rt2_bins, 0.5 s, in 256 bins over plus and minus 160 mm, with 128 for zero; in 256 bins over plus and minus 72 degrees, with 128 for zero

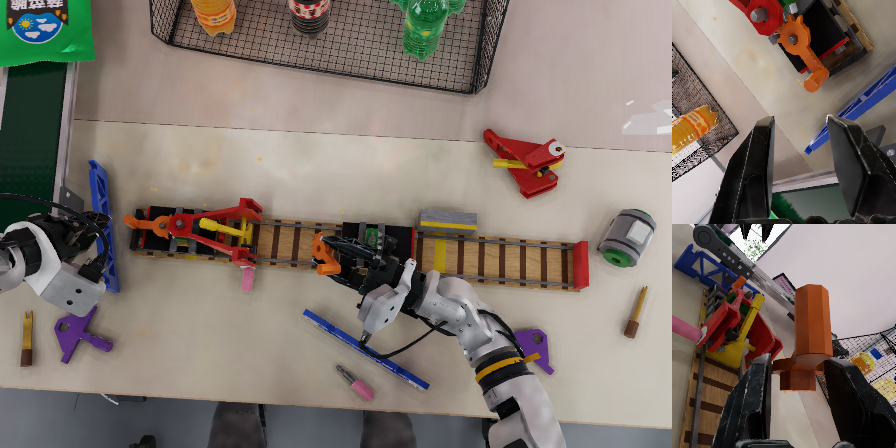R 300 -10 114, 36 93 2, 66 -27 70, 28. L 316 275 135, 47 -34 -81, -53 63 -57, 29. Camera 139 -29 850, 26 1 -97, 3 -100 0

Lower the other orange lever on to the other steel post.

0 128 128 128 128 128 128 254 129 110 126 119 132 126 166
